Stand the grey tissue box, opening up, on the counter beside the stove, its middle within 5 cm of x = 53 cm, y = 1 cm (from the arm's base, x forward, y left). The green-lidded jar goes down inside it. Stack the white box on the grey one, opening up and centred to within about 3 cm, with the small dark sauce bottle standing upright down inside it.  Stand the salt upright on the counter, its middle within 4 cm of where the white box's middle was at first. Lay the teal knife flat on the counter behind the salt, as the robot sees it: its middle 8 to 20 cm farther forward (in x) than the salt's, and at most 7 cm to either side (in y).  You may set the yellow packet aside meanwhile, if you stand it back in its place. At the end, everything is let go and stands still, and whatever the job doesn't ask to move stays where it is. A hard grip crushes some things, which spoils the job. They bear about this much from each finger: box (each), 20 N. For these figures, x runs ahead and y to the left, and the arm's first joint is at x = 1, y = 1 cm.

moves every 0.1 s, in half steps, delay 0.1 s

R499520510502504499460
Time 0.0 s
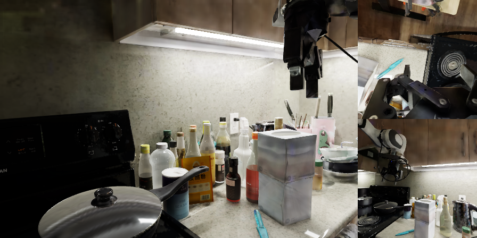C507 R558506361493598480431481430088e635440279

R498542522506508495460
R494580542515520492460
R495610559522528488460
R495636572532542484470
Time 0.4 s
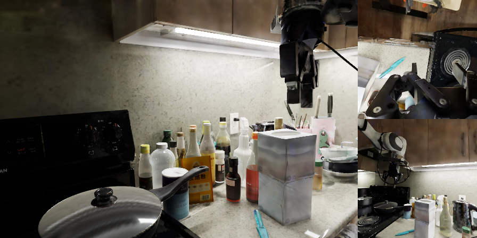C507 R557512364493598483427484433062e633439280

R500650577539550482479
R501656582546558485489
R503658582550564486500
R503656582555566491500
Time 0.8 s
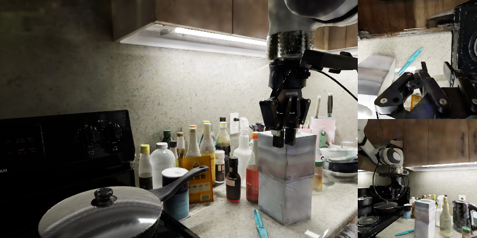C507 R555537377500600506410503456036e625438283

R501656582556566494500
R499654579554562499500
R496652578551558505500
R493638571541548508500
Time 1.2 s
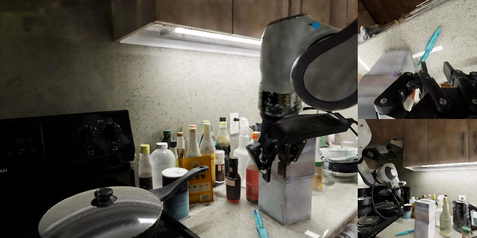C507 R555559389510594534402515489036e614437290

R490604555528534510500e447508622
R487596552525530514500e466516636
R482568545517522513500
R481568549515518513500
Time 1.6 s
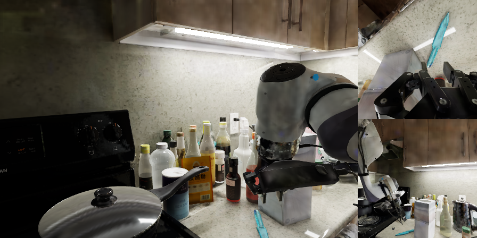C507 R556572394514588544401513505036e607438304

R484570554516516511500
R492568554510514507500
R497566551505510506500
R498552543503506503500
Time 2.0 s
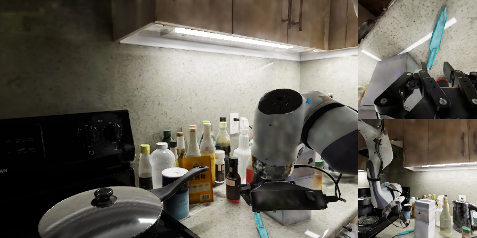C507 R555582399513586549401508512036e605441318

R499538537
R500522529
R500508521
R501500517
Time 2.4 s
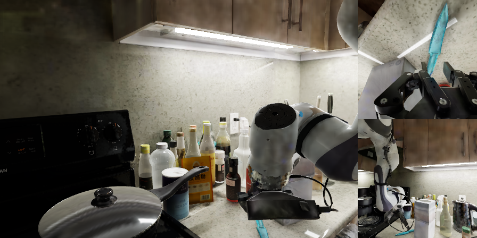C507 R555588402513586549401508514036e604444327

R502496515
R504496514
R504496514
R503498511
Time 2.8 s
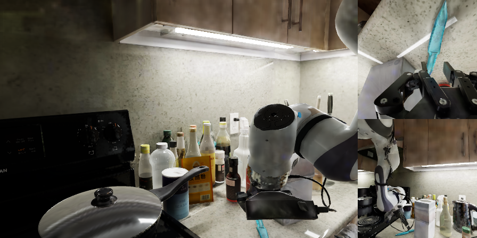C507 R555588403513586550401507514036e604444328

R502500507
hold
hold
hold
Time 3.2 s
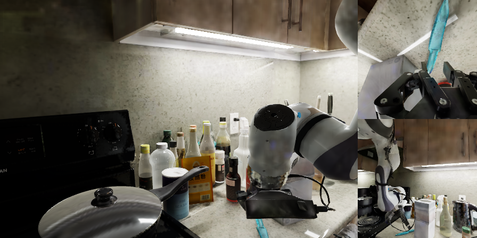C507 R555588404514585550401507514036e604445328

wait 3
R503516511
R506534523500502500500
R508544528
R507550527
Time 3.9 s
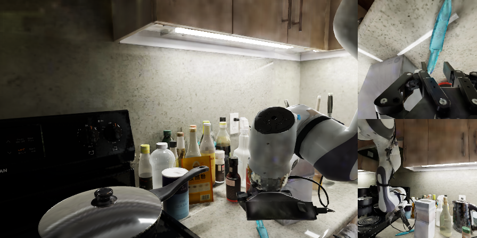C507 R556590407514585551401507515036e604446331

R502544521
R499534516
R497522512
R498514508
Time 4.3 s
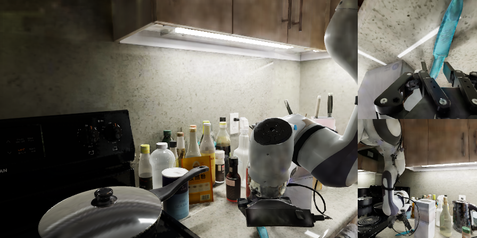C507 R557596409514585550401507515036e604449337

R497508503
R498504501
hold
hold
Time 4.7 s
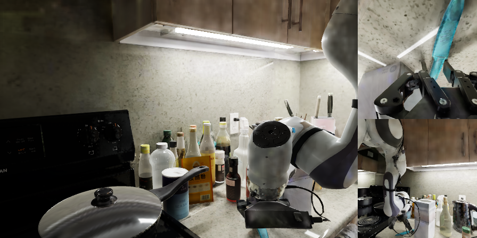C507 R556597410514585550401507515036e604450339

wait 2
R501500498498500499464
R501500498498500499464
R501500498498500499467
R501500498498500499477
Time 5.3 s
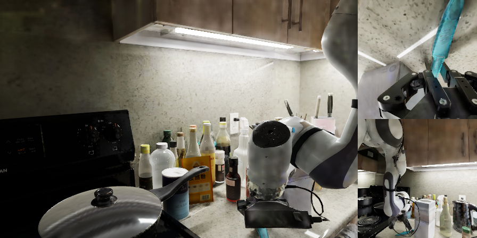C507 R556597410514585550401507515021e604450339

R501500498498500499482
R501500498498500499482
R501500498498500499482
hold
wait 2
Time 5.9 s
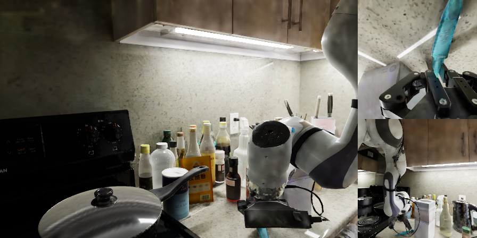C507 R556597410514585550401507516018e604450339

hold
R497486489
R494470477
R481446453499506502490
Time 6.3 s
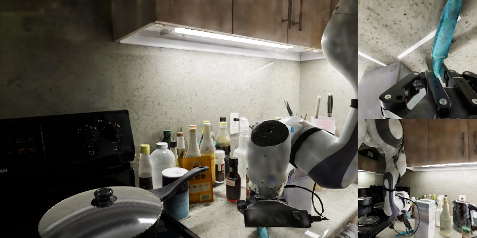C507 R556597410515586549402508516018e604449337

R471422429501512502490
R477404403501536504490
R492394387501558502490
R530404392504574499490
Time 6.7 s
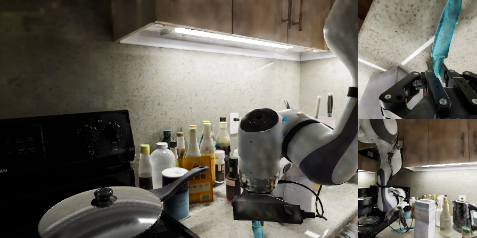C507 R551591401517589543404505528018e603446331

R559420401507580496490
R589454433512578495490
R604482458514576494490
R610518495514564494490
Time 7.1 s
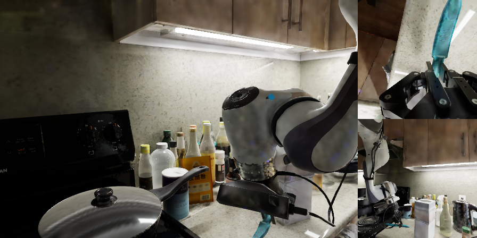C507 R556582388533589533422506562018e602441317

R606544521512554495490
R593556538509536497490
R576564548507520498490
R549558540507510498490
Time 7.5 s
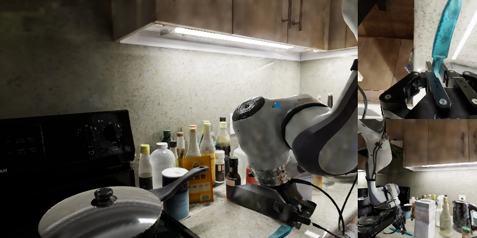C507 R571586389543586526439506579018e603442320

R523550536506506502490
R505538526508502502490
R496530522508500502490
R493522517508500502490
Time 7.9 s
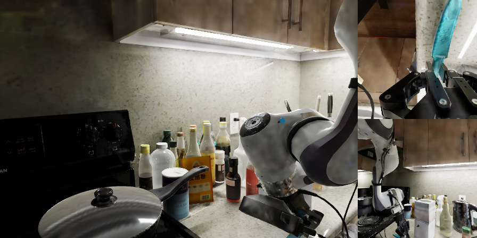C507 R577594392545586525442507581018e604445329

R491516516508500502490
R491510516507500504490
R493504517508500502490
R494502515508500502490
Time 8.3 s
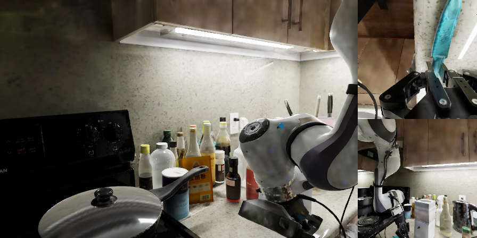C507 R577596392545586524442507581018e603446331

R495500515508500502490
R496500513508500502490
R496498513508500502490
R497500512506500502490
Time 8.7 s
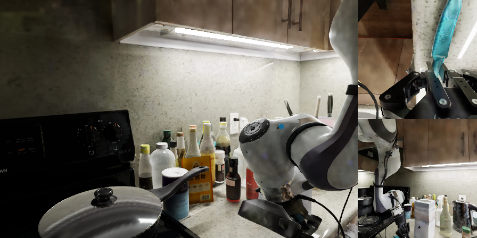C507 R577596393545586525442506581018e603446332

R498500508
R499500504
hold
hold
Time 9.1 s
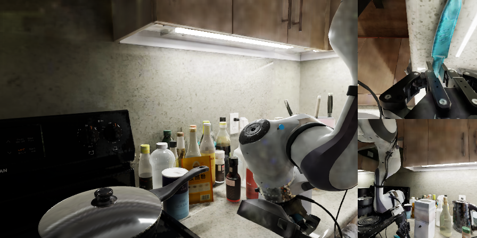C507 R576596394544585527442504581018e603446332

hold
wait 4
R498500499500500500514
R498500499500500500512
R498500499500500500512
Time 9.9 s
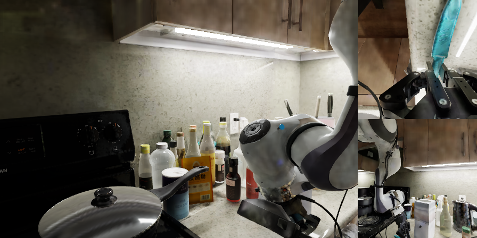C507 R576596394544586527442504582021e603446332

R498500499500500500505
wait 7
R501484498
R502466499
R502444492
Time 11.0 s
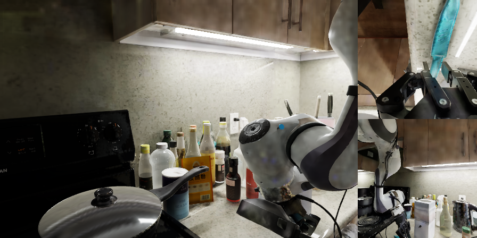C507 R576596394544586527442503581030e604446331

R506422485
R510386474499500498520
R517358463499498496520
R526328455502498494518
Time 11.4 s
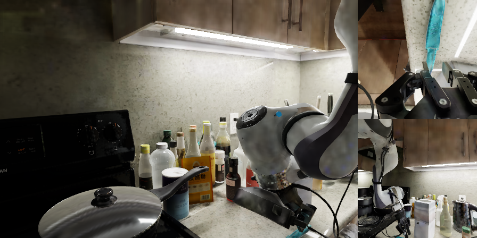C507 R573586394542587525443504582041e605442321

R531308451504498495509
R534298456501500502500
R533296460499502510500
R533302479493510531500
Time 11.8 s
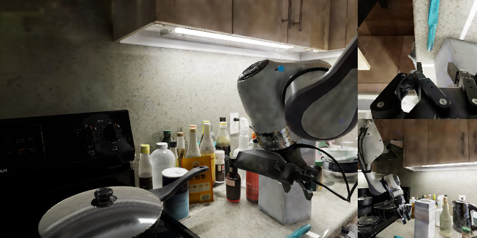C507 R574560391542587525444503583050e609438297

R532312497486516548500
R530328526478520560500
R523344549472522565500
R515380569473518557500
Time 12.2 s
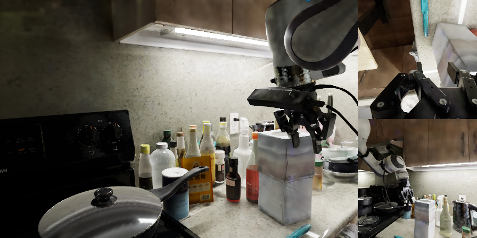C507 R579536394524595518453496588050e615438281

R507410581473516548500
R500458584477508535500
R496492582481504523500
R493524565483500514500
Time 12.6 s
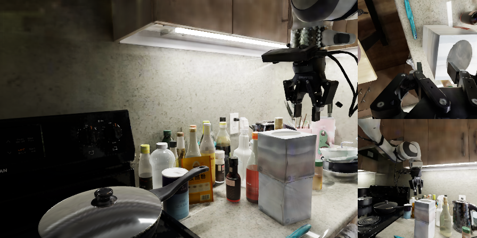C507 R584521406504599509463493592050e618437286

R490540547487498509500
R488538526489496507500
R486530512494496507500
R488514505496496507500
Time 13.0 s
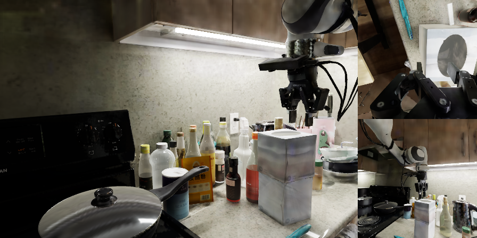C507 R584527413502600504464497593050e616437297

R490502499498496508500
R490496497498496508500
R490494497500496508500
R490494497500496508500
R490494497498498508500
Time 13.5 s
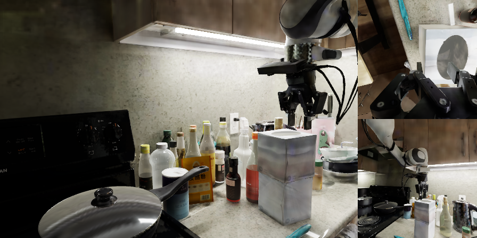C507 R584529414502600504463497593050e616437299

R493494496498498506500
R495494496
R495496494
R498498493
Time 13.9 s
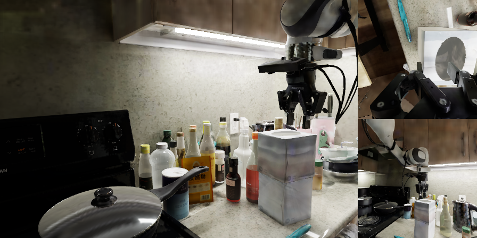C507 R583529414499600503462496593050e616437299

R498498493
R498498493
R500498494
R500498494
R502500494
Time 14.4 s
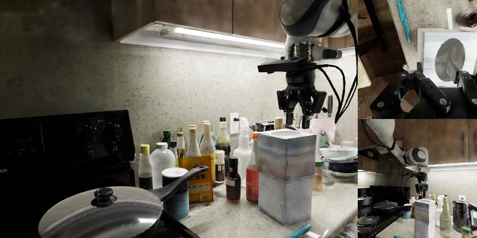C507 R583528414498600503462496592050e616437299

R501500496
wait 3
R502522499
R502544499
R502558499
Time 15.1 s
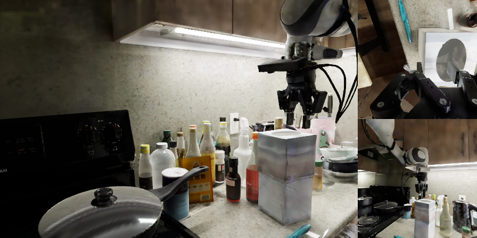C507 R583529413499600502462497592050e616437299

R501564504
R498558508
R497552512
R497540512
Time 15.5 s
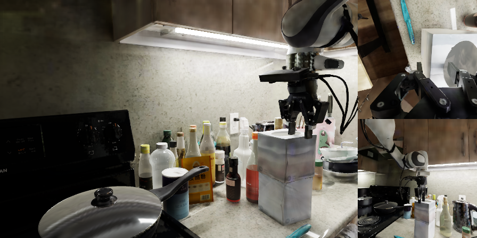C507 R584536412499600501462498593050e616437300

R496534513
R496526513
R496524513
R497520512
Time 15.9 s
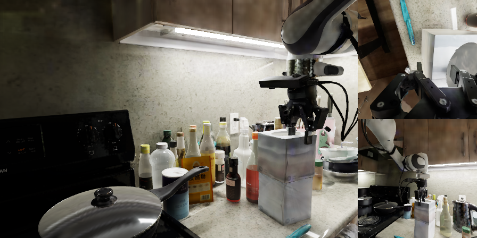C507 R584539412499600501462498593050e616437301

R497516512
R497514512
R497512512
R497512512
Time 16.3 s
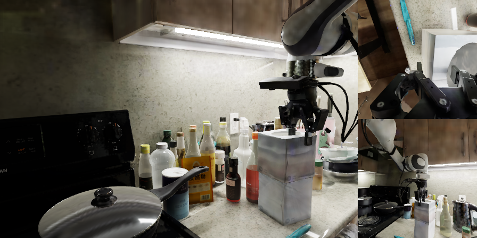C507 R584540412499600502462498593050e615437301

R497512510
R498510508
R499506504
R498502501
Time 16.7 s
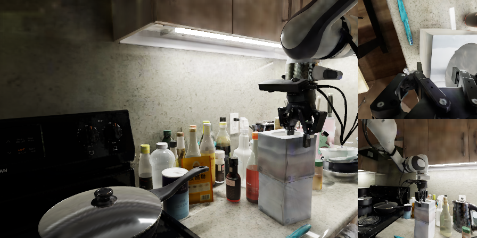C507 R583541413498600503462497593050e615437302

hold
hold
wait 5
R502496501
R502496501
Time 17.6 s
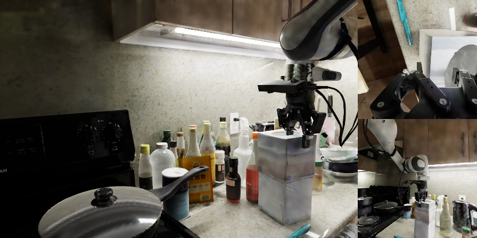C507 R583542413498600503462497593050e615437302

R504496501
R504496501
R504496501
R504496501
R504496501
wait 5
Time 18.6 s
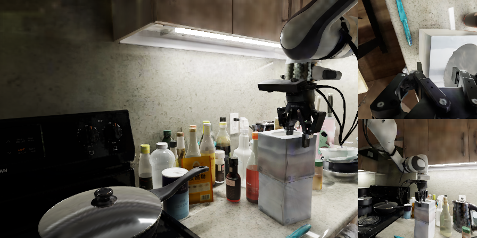C507 R583541414498600503462496593050e615437302

hold
hold
hold
R499500498500500500476
R499500498500500500476
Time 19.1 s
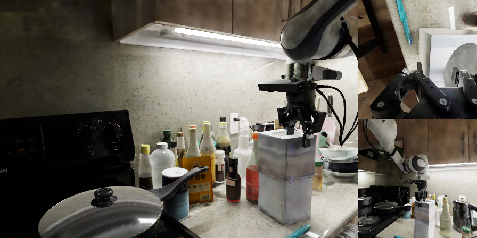C507 R583541414499600503462496593049e615437302

R499500498500500500479
R499500498500500500489
hold
hold
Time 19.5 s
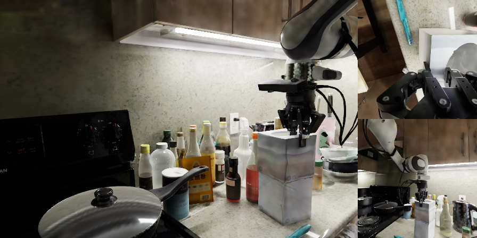C507 R583541414499600503462496593027e615437302

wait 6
R499482498
R497464497
R477442485
R457426475
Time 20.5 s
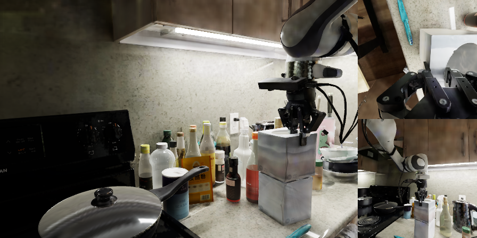C507 R583539413499600503462497593027e615437300

R422434454500494500500
R394448437499490502500
R375488423499478502500
R366520416499470504500
